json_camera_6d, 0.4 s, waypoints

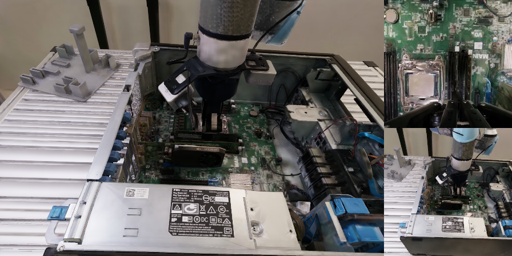R 31 11 454, -7 69 72, -1 72 -70, 2. Camera 392, 5 -69 -72
{"arm": {"position": [0.031, 0.011, 0.454], "rotation": [0.997, 0.060, 0.041, -0.014, 0.717, -0.697], "gripper": 0.002}}

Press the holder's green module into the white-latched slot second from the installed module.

{"arm": {"position": [0.031, 0.015, 0.458], "rotation": [0.998, 0.058, 0.039, -0.015, 0.717, -0.696], "gripper": 0.000}}
